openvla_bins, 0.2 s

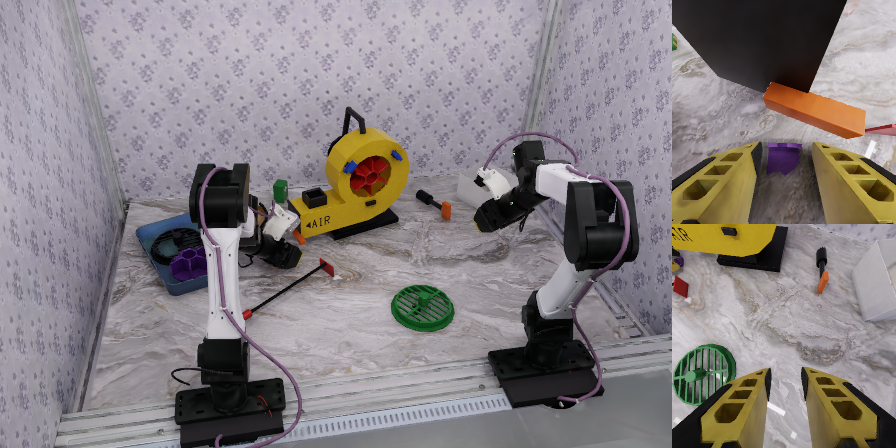R 337 -3 1361, -36 36 86, 81 -34 48, 28. L -116 72 1485, 52 21 83, 75 37 -55, 48. Camera 941, 0 -81 -58

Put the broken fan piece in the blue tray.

128 128 128 128 128 128 78 128 128 127 128 128 128 133
